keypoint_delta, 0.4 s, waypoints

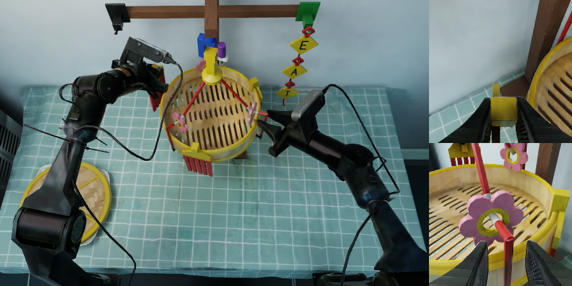R 115 674 369, -71 31 63, 66 0 75, 29. L -158 649 495, 33 64 69, 88 6 -47, 17. Camera 949, -1 91 41, 100 1 0

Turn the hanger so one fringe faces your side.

R499500500509501511492500492 L500499500487500508514501493
